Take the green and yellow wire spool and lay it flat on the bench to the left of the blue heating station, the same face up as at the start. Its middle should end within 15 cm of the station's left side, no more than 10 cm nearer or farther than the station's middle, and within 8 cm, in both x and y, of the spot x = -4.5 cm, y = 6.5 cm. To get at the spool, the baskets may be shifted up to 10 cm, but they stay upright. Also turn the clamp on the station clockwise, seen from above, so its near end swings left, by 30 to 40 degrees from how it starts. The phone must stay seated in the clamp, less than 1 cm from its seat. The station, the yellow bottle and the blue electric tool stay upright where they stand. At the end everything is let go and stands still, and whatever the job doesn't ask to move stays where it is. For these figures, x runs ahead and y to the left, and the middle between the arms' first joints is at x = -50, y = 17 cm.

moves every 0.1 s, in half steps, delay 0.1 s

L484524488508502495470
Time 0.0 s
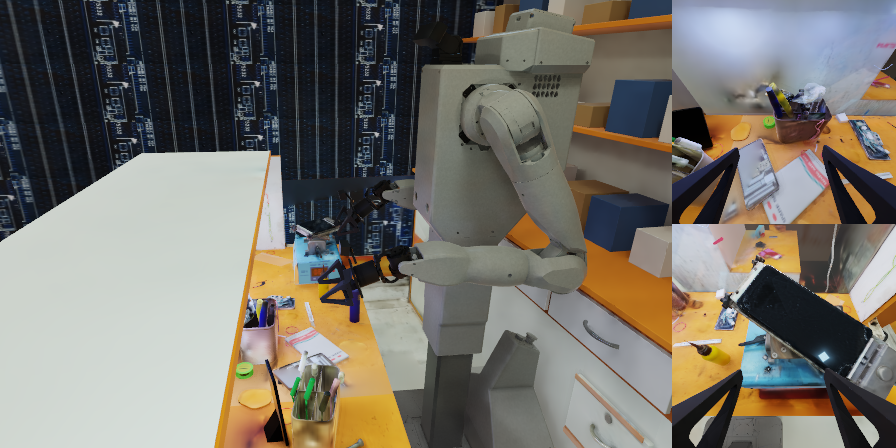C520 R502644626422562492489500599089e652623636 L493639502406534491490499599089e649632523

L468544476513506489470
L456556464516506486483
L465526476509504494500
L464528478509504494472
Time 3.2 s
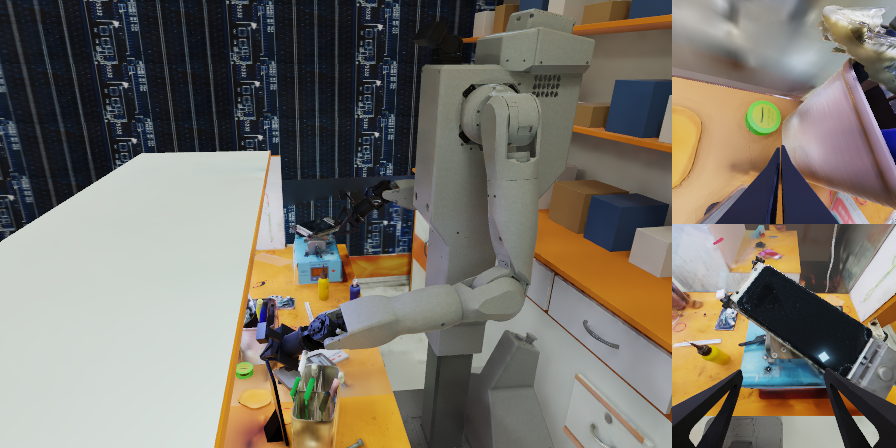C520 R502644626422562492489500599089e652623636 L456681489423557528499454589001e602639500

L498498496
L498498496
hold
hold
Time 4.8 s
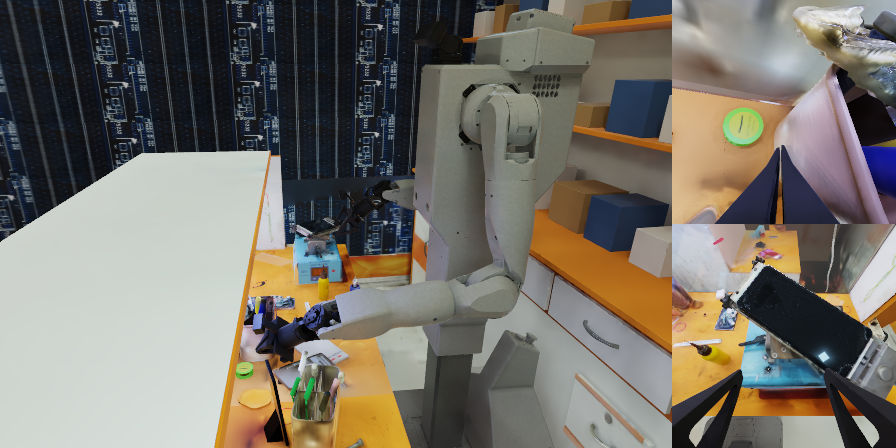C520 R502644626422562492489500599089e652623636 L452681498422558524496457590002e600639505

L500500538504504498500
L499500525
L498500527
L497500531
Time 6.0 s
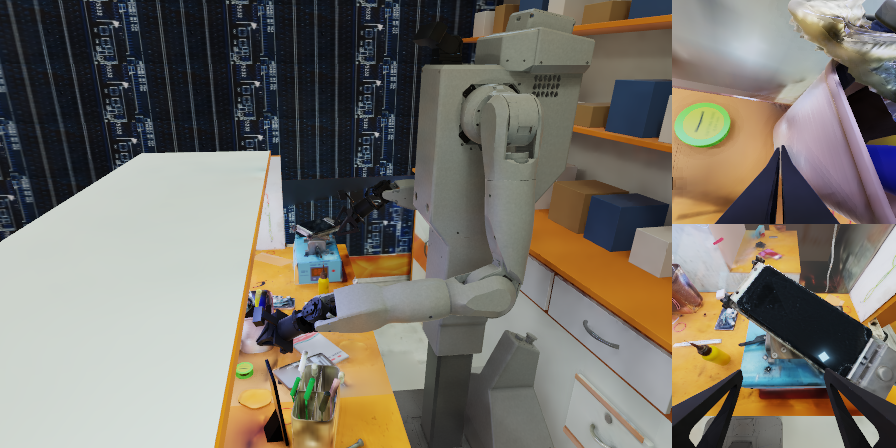C520 R502644626422562492489500599089e652623636 L451681505423558525497457590002e600639506

L502500515
L501500514
L503500511
L500500507
L500502504
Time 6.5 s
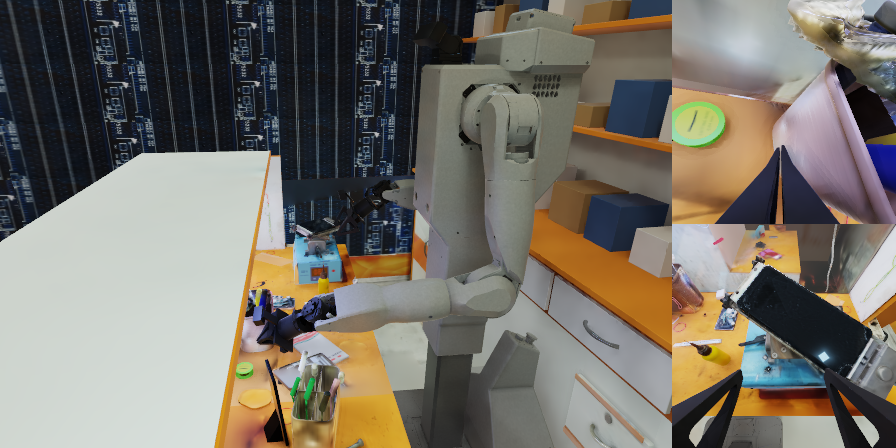C520 R502644626422562492489500599089e652623636 L451681506423558527498456590002e600639505

L501500503
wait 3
L506498475487506499505
L511494451473514498505
L509492431466518498533
L505488404463516499532
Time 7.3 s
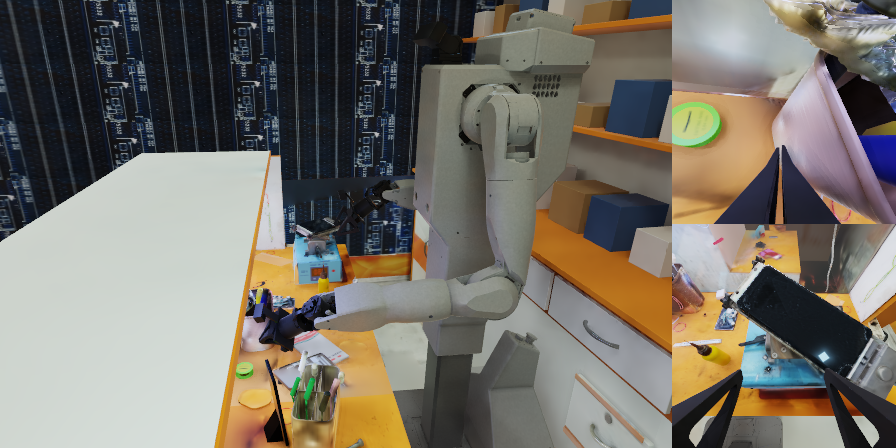C520 R502644626422562492489500599089e652623636 L453681506427562529507465593016e600638499

L496486422474506500519
L490484428476504502534
L488488439476506502532e487478436
L490490447477508500519e487476433
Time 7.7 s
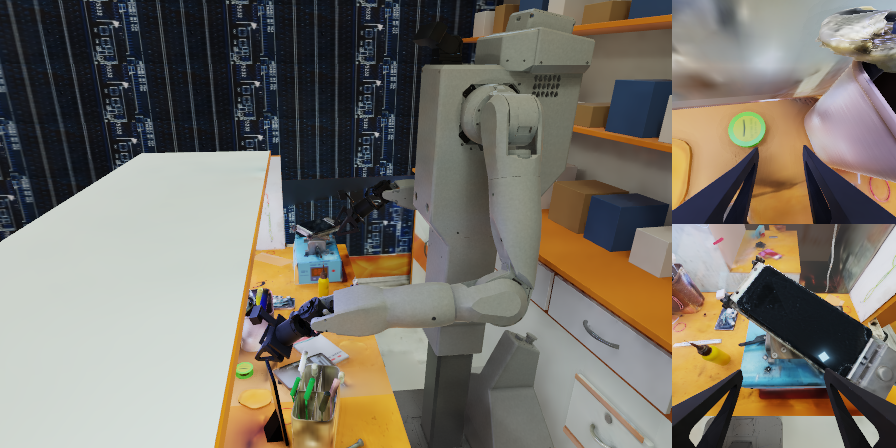C520 R502644626422562492489500599089e652623636 L453680495429566524513479597055e600635487

L490488447483502501500
L484488441483500501500
L479490454483502501500
L478490459485502502500
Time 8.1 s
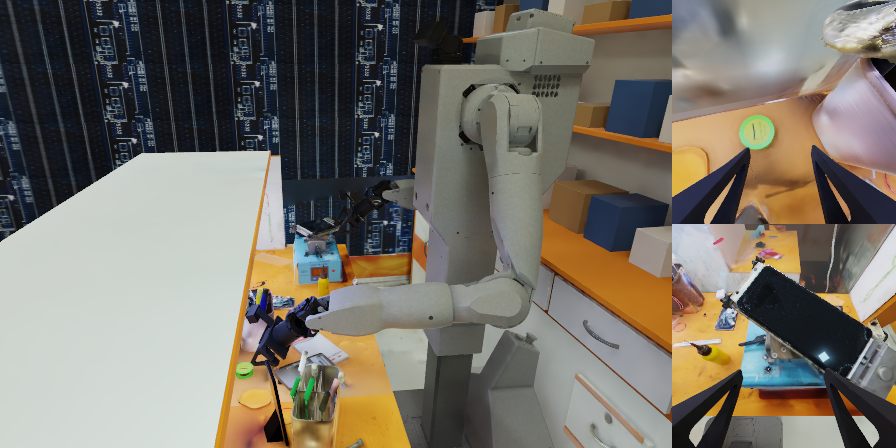C520 R502644626422562492489500599089e652623636 L451680491431569521518488598065e598632480

L483492466487502502500
L483492462487500502500
L483492462487500502500
L481490465486502503500e485484470
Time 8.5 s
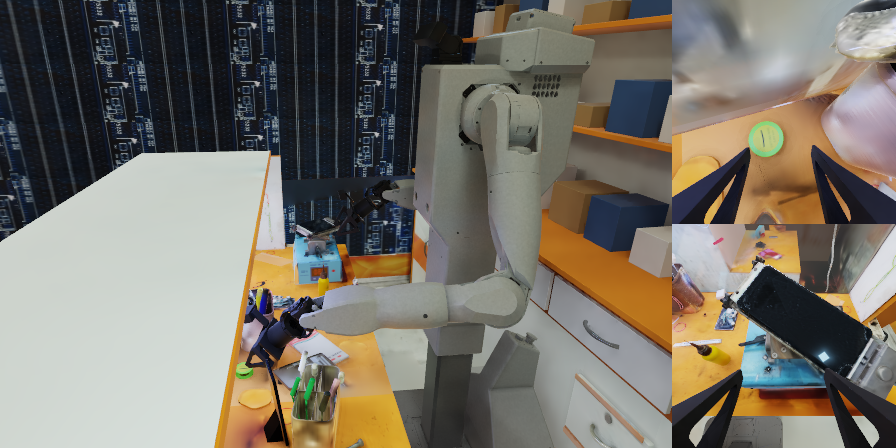C520 R502644626422562492489500599089e652623636 L449680489432571519521494598065e594630476

L485490467491500504500e490484470
L489490468493498503500
L493490470493496503500
L492490474495496504500
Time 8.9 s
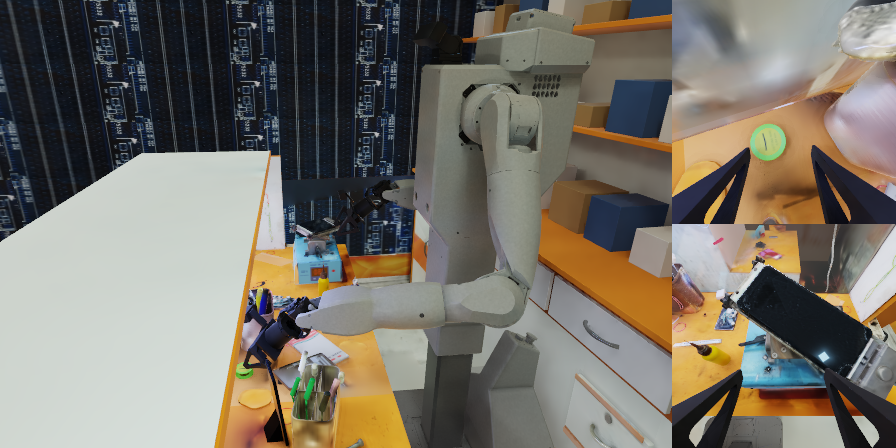C520 R502644626422562492489500599089e652623636 L448680488433572519524496597065e593629474

L491490476495496504500
L493490477495496504500
L495492481
L497494486
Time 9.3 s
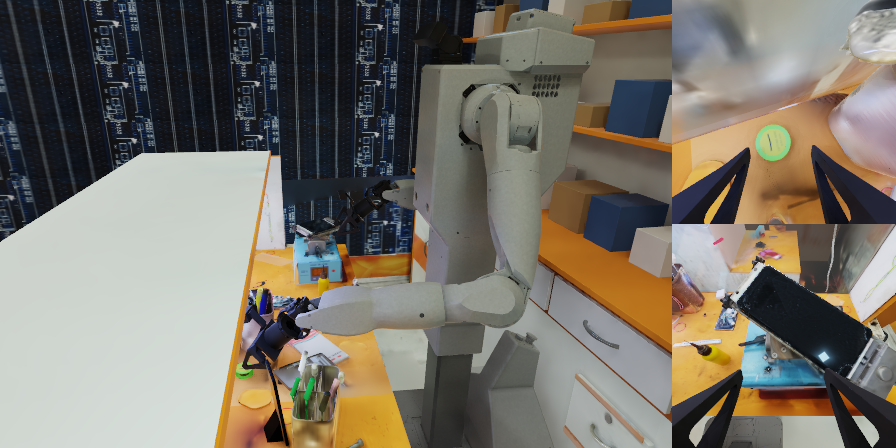C520 R502644626422562492489500599089e652623636 L448680486432571517522498597065e593629473

L500498493
hold
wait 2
L492512498
L486524496
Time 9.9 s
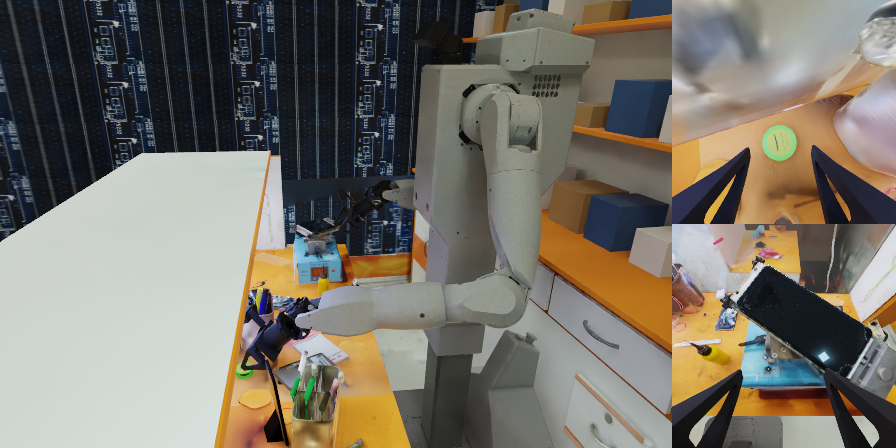C520 R502644626422562492489500599089e652623636 L447680485431571516522499598065e592628473

L486526496
L492512502
L495512509
L494514510
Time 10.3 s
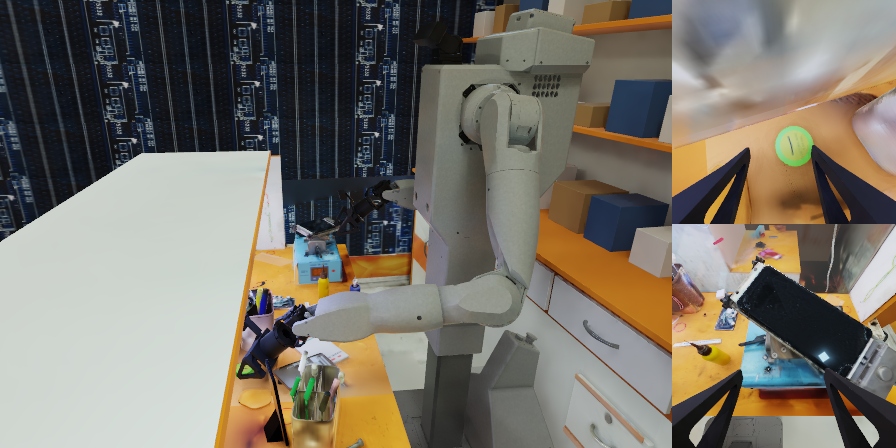C520 R502644626422562492489500599089e652623636 L445683482431571514521500598065e590628473

L492516509
L493514507
L493514507
L494516506
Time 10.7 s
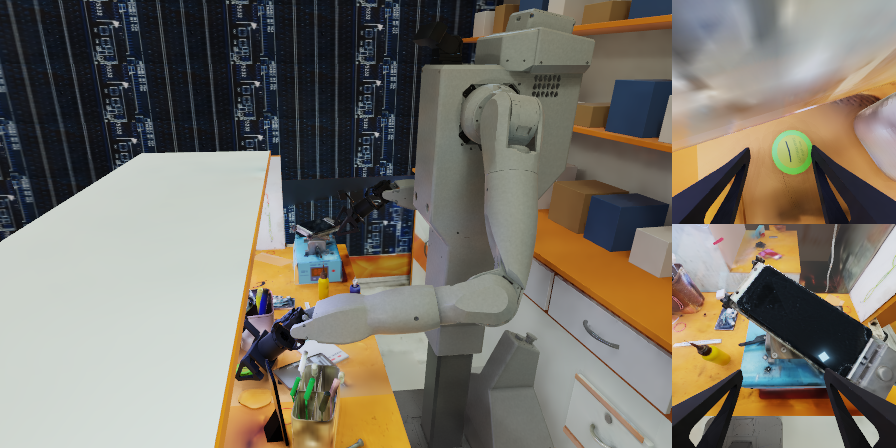C520 R502644626422562492489500599089e652623636 L443685483430570515521500598065e589628474

L500516504499502497495
L504514505499500497495
L506512501499500497490
L506510501499500497490
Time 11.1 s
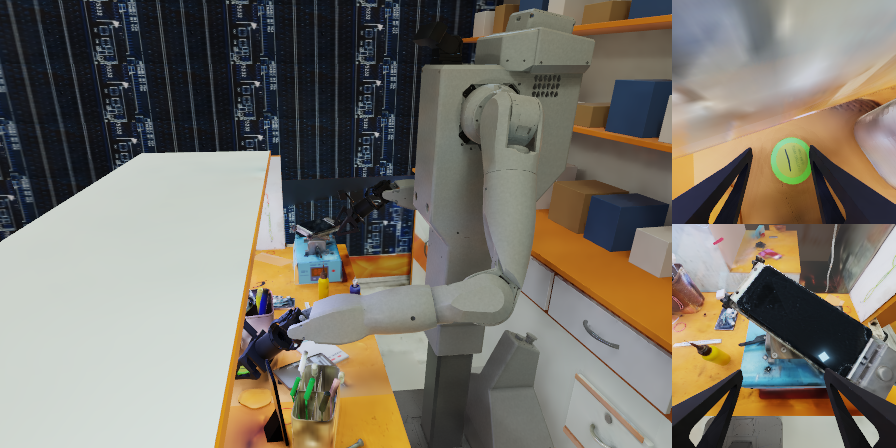C520 R502644626422562492489500599089e652623636 L442685483430569516522500598059e587628474

L505510499499500497490
L505510499499500497490
L505510499499500497490
L505508496498498499490
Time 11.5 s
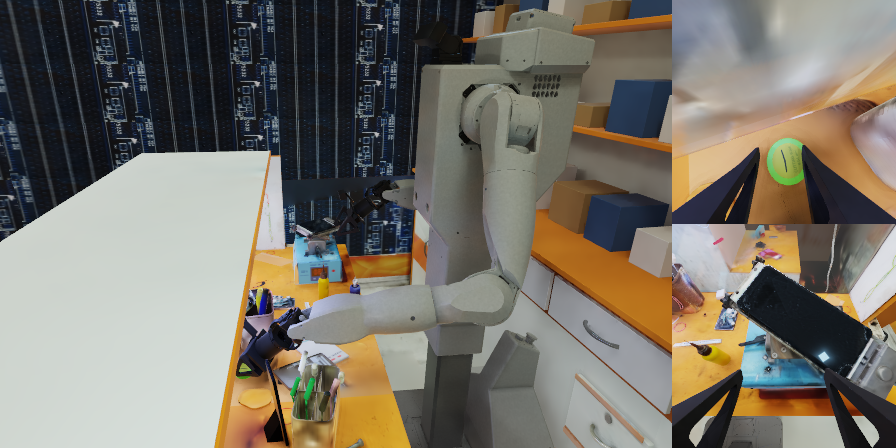C520 R502644626422562492489500599089e652623636 L442685484430569517522499597040e587628475

L504508498499498497491
L505508496499498497495
L505508496
L505508496
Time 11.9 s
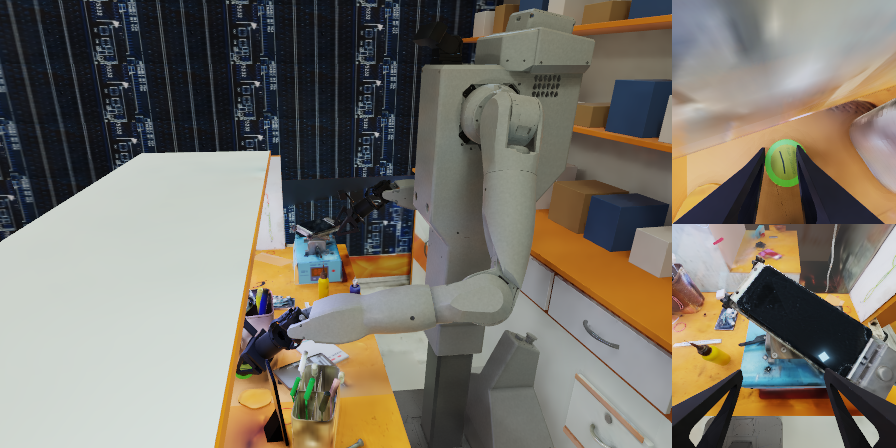C520 R502644626422562492489500599089e652623636 L442685485430569517522499598033e587629475

L504506498
L504506498
L505506499
L504506498
L504506498
L504506500
L504506500
L504506498
L504506498
L504506500
L503506499
L504502500498500499512
L504500498498500499512
L505500503501502498540
L505502510503502499534
L506504518504504498521
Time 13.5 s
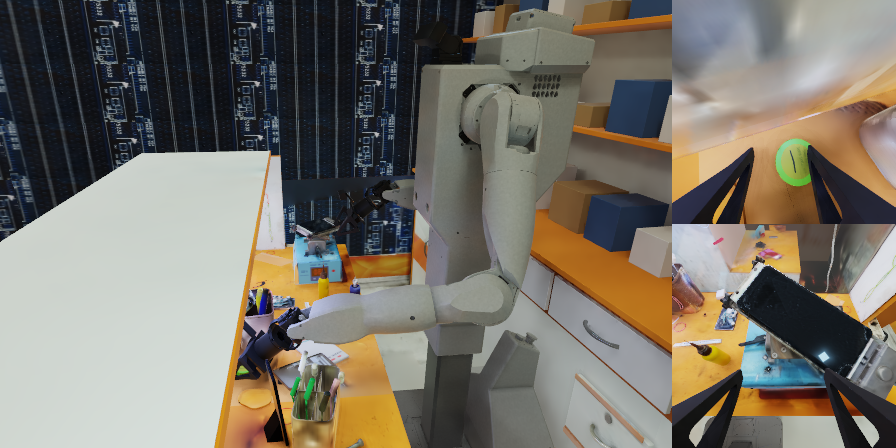C520 R502644626422562492489500599089e652623636 L442685481430570513520502598073e587628475

L505502519
L504502521
L505502519
L503502514
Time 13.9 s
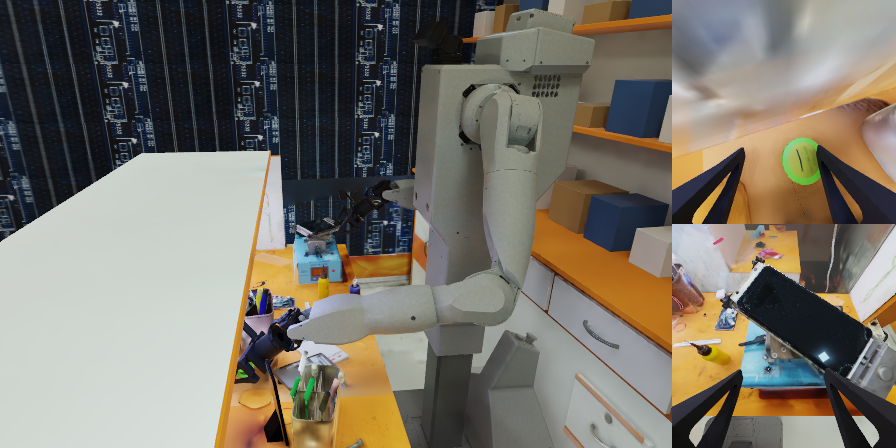C520 R502644626422562492489500599089e652623636 L442685481430570514520501598077e587628474

L504504516
L504506521
L505506519
L503510514
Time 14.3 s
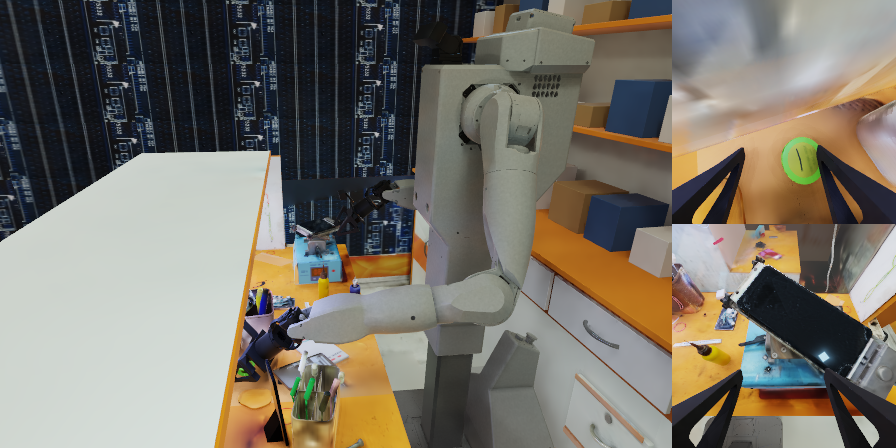C520 R502644626422562492489500599089e652623636 L442685483430570515521500598077e587628475

L504514509
L503512507
L504512505
L504512505
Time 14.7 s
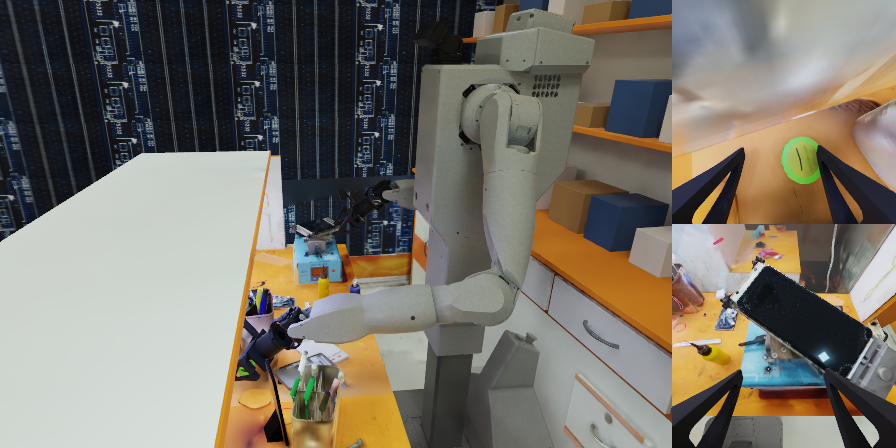C520 R502644626422562492489500599089e652623636 L442685484430570515521500598077e588629475

L504512505
L504512505
L504512505
L504512505
L504512505
L504512505
L504512505
L504512505
L504512505
L504512505
L505490503
L503470502
L501472503
L490472496
L489472503500500507512
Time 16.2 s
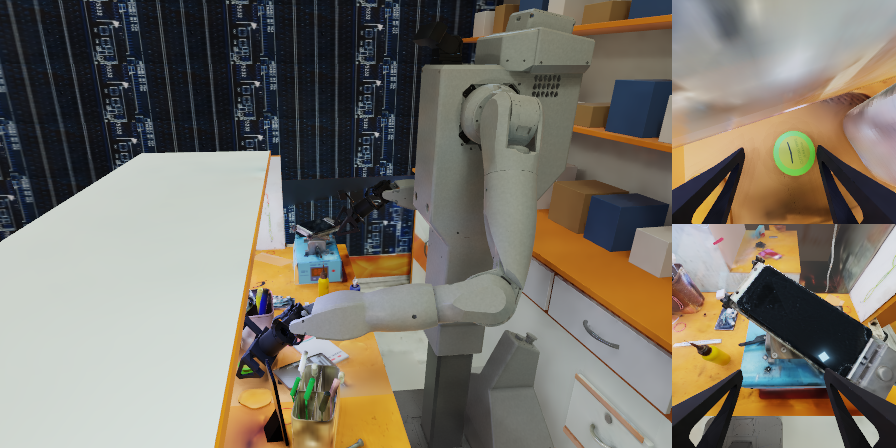C520 R502644626422562492489500599089e652623636 L445685486433573516522499598077e589629475

L491472511500500507512
L489484507500498507506
L485494498500498507500
L484494495500498507500
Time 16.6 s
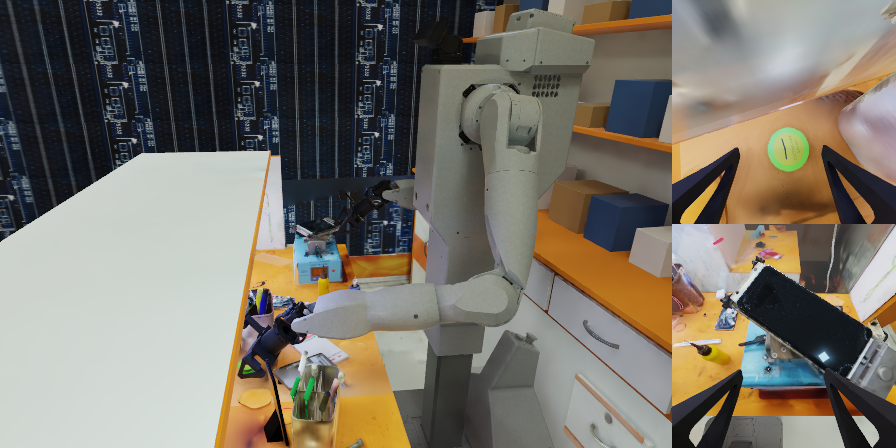C520 R502644626422562492489500599089e652623636 L446686487433573515522499598088e590629475

L483492497500500507500
L480490497502500508500
L480490495499500509500
L480488495499498509500
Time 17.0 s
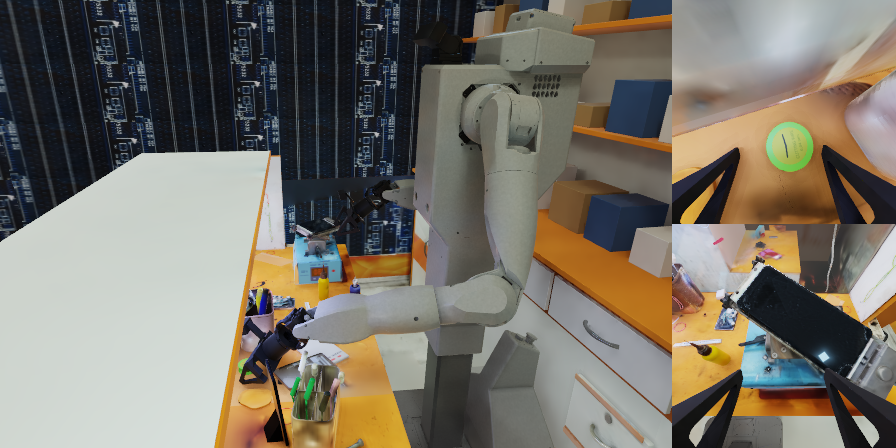C520 R502644626422562492489500599089e652623636 L446689487433572516522499598088e590629476

L482494496500498507500
L483492497e491496495
L486490496e493494493
L489488495
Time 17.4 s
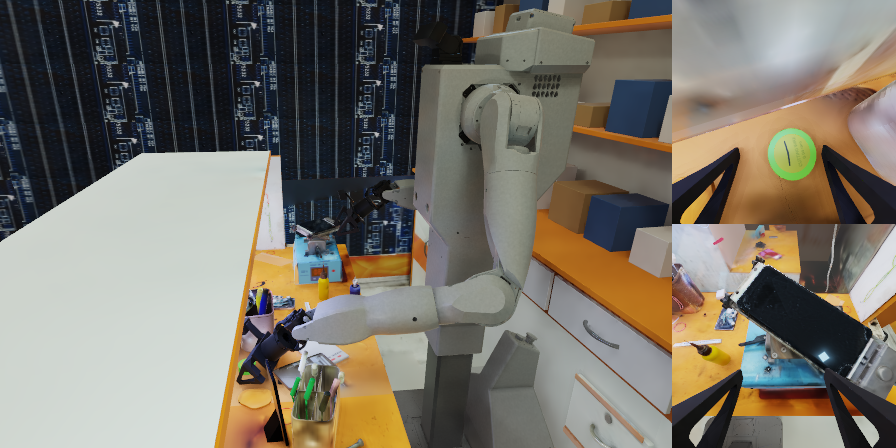C520 R502644626422562492489500599089e652623636 L445689487431571515521500598088e589629476

L491490495
L491490495
L491490495
L491490495
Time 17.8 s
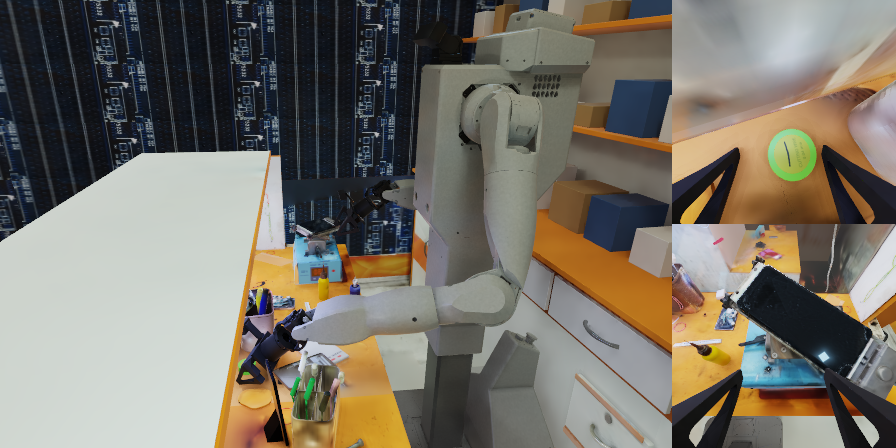C520 R502644626422562492489500599089e652623636 L445689487431571515522500598088e589629476

L492492498
L494494499
L497496498
L498496499
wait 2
L500494500500500500495
L499492502500500500495
L499494502500500500490
L499496502500502500490
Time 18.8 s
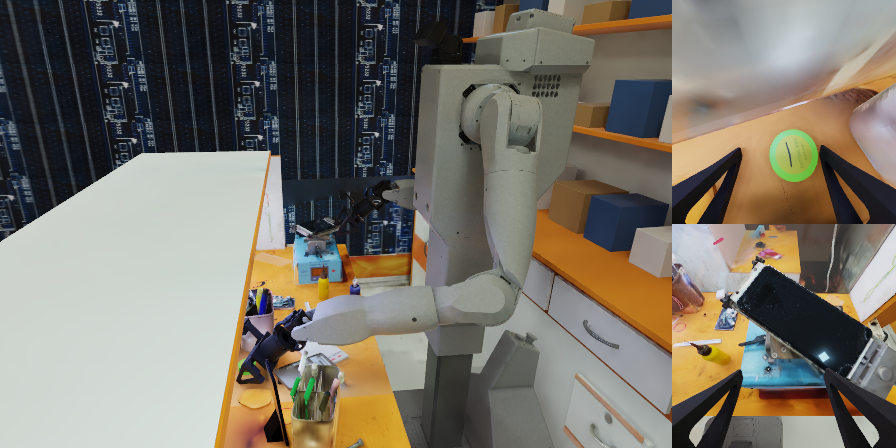C520 R502644626422562492489500599089e652623636 L445689487431571515521500598080e589629475

L499496502500502500490
L499496502500500500490
L498494503500500500490
L499496502500500500490
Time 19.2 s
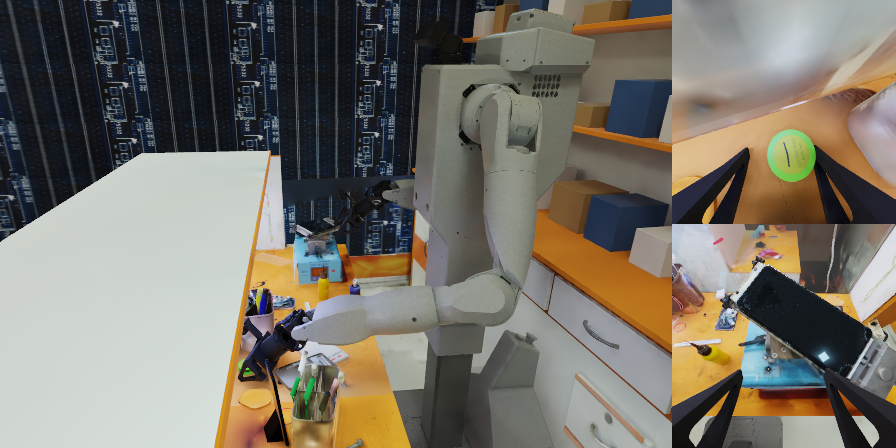C520 R502644626422562492489500599089e652623636 L445689487431571515522500598063e589629475

L500498500500500500490
L500500500500500500490
L500500500500500500490
L500498500500500500490
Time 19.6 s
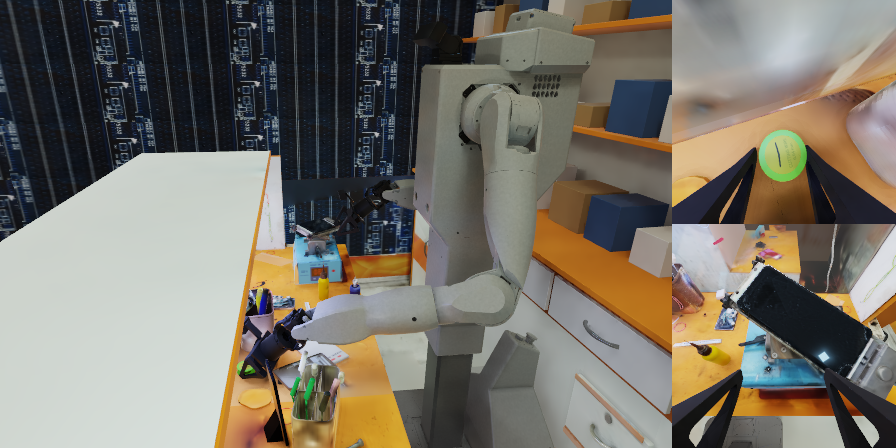C520 R502644626422562492489500599089e652623636 L445689487431571516522500598047e589629475

L500500500500500500490
L500500500500500500490
L500500500500500500495
L500500500500500500495
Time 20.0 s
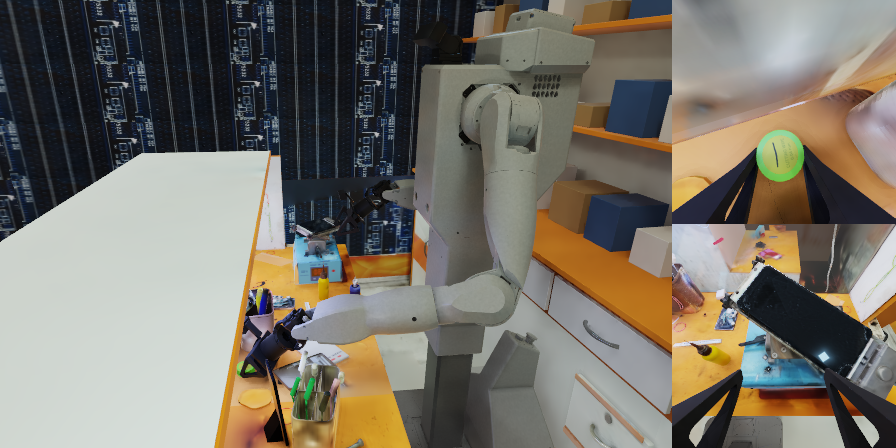C520 R502644626422562492489500599089e652623636 L445689487431571516522500598045e589629475

L500500500500500500495
L500500500500500500505
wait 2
L530466504
L559432508
L574438517502512501500
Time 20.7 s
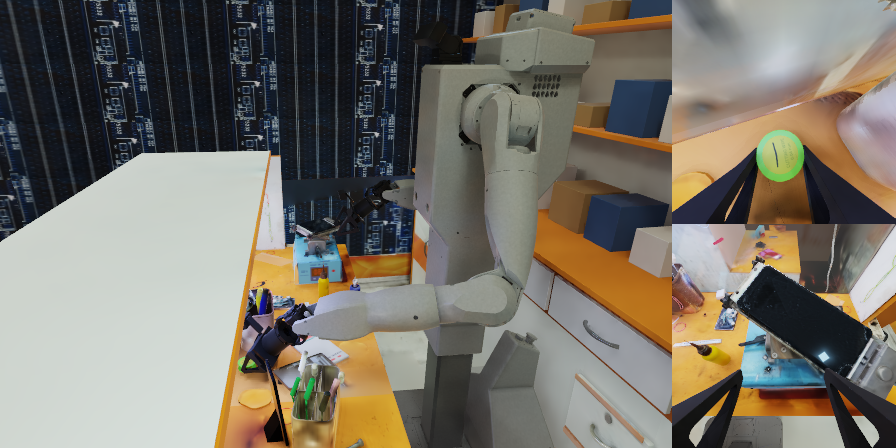C520 R502644626422562492489500599089e652623636 L447683490431571516522499598045e591629474

L577472507498520499500
L570486505497520498500
L563484520498522499500
L561484538500528500500
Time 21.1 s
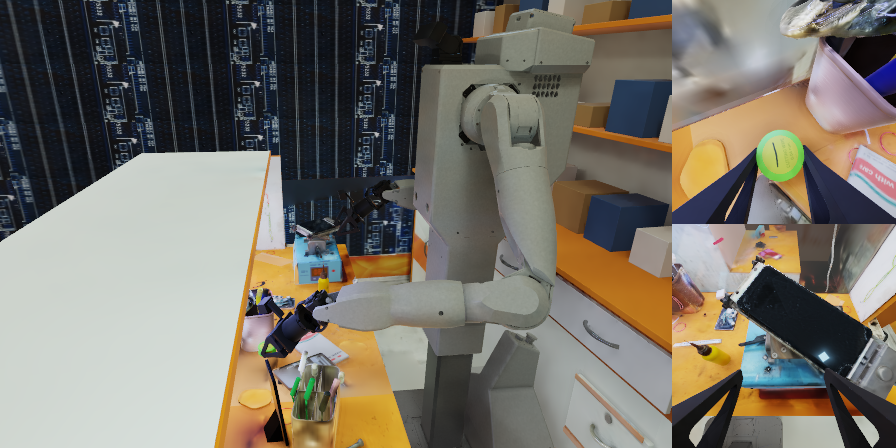C520 R502644626422562492489500599089e652623636 L462674492434571525535499594045e604625464

L554488538497526501500
L544494543497526501500
L538494553498528499500
L530492554500524500500
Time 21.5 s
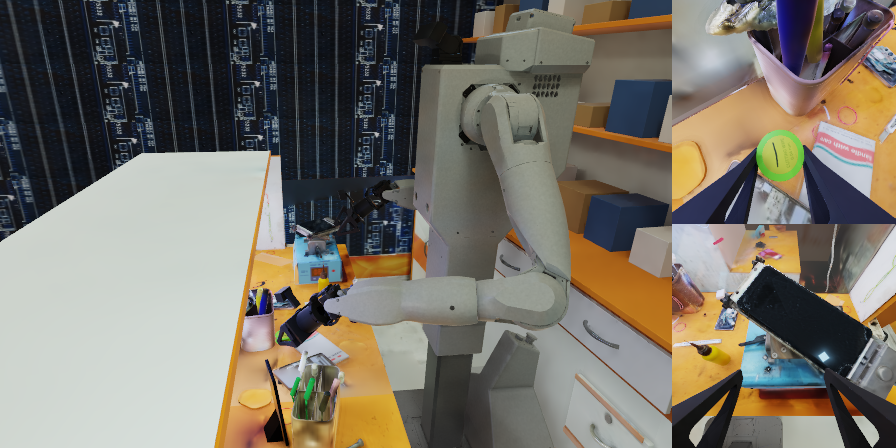C520 R502644626422562492489500599089e652623636 L471673503441571538553498585045e608621458

L519492556499524502500
L513492564499528502500e475486483
L506490560499526502500e472488485
L498488557500524504500
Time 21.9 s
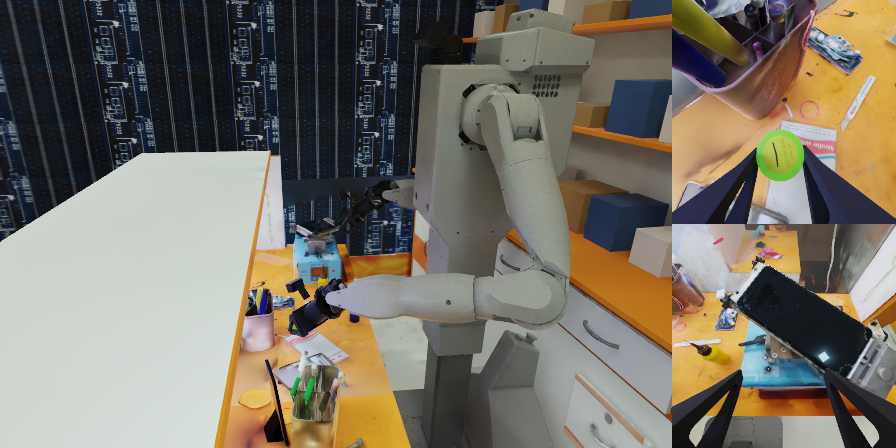C520 R502644626422562492489500599089e652623636 L477673517450571549568497573045e605619455

L496492563500526504500
L492490559501524503500
L493496561499524502500
L489498564499526502500
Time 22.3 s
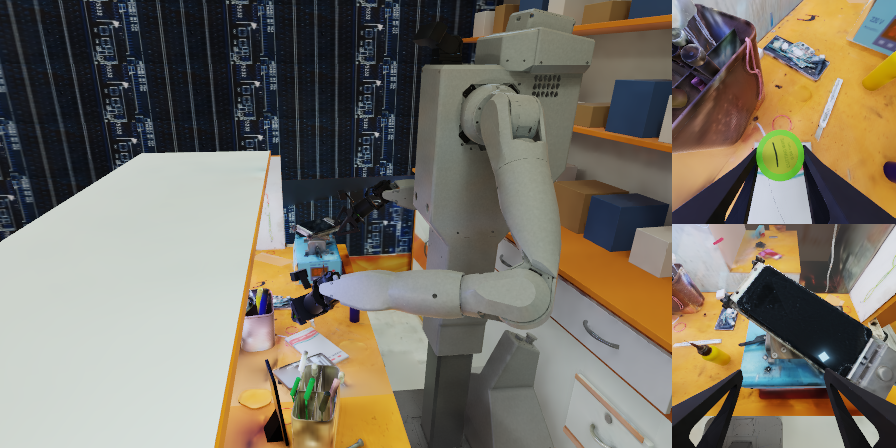C520 R502644626422562492489500599089e652623636 L477672527457571556578499562045e599618455

L488494565501524503500
L484494568502524504500
L488498570501528503500
L488500563499524502500
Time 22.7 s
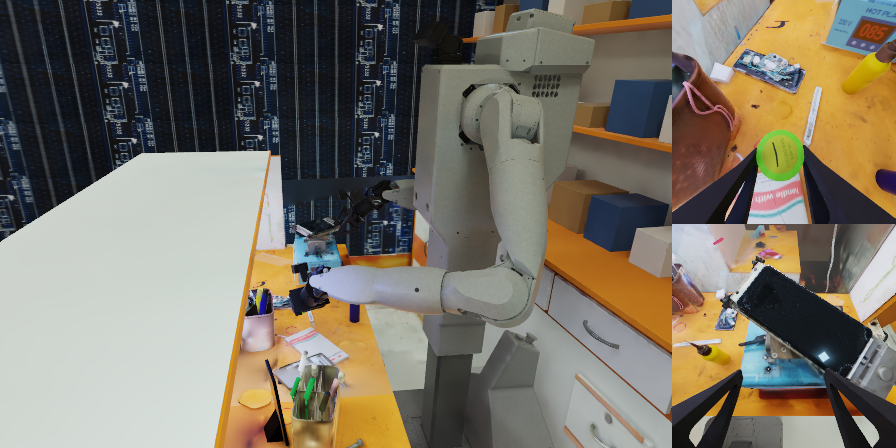C520 R502644626422562492489500599089e652623636 L477674541470571563590499544045e589619458

L484494565501524503500
L485498571502528501500
L484498565501524503500
L483498567501524503500
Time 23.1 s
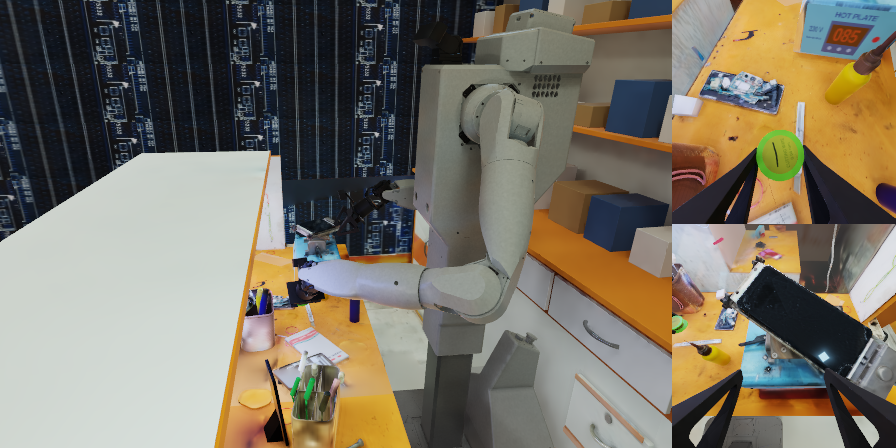C520 R502644626422562492489500599089e652623636 L475675554481571568596499527045e578620464

L487502572502528501500
L485504566501524503500
L483500569501524503500
L488506573502528501500
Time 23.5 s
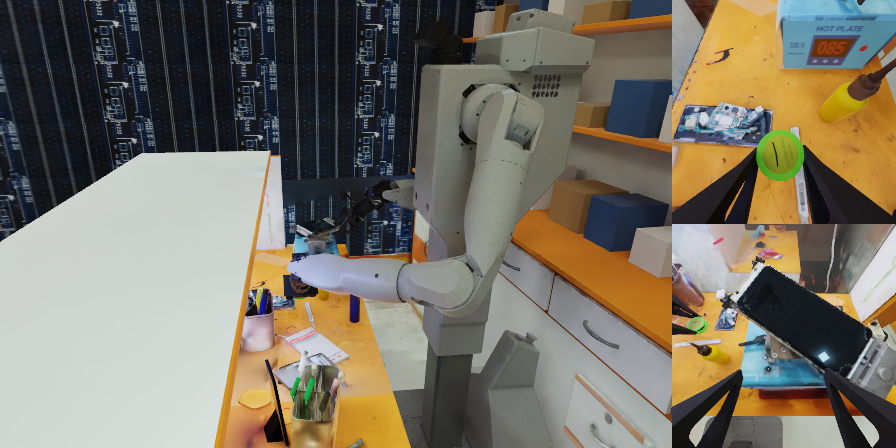C520 R502644626422562492489500599089e652623636 L475676566493571570599499512045e569620471

L485508566501524503500e451506557
L488508570501524503500
L495516570502526501500
L493516566500524500500
